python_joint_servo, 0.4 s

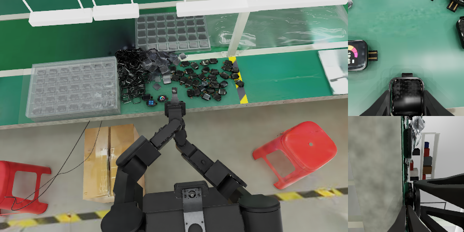R joints -19 1 44 -67 75 -10 35, 532 6 3, 100 8 0, 0 -1 100, 2. L joints 43 -3 -57 73 30 47 -63, 566 5 26, 59 -5 -80, -7 -100 1, 35. Camera 36 41 1165, 38 -2 -92, -9 -100 -2
right.servo_j([-0.337, 0.026, 0.766, -1.166, 1.307, -0.178, 0.612])
right.gripper.move(0.002)
left.servo_j([0.754, -0.057, -0.989, 1.274, 0.529, 0.827, -1.091])
left.gripper.move(0.035)

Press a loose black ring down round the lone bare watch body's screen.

right.gripper.move(0.000)
left.servo_j([0.750, -0.056, -0.987, 1.269, 0.533, 0.823, -1.083])
left.gripper.move(0.031)
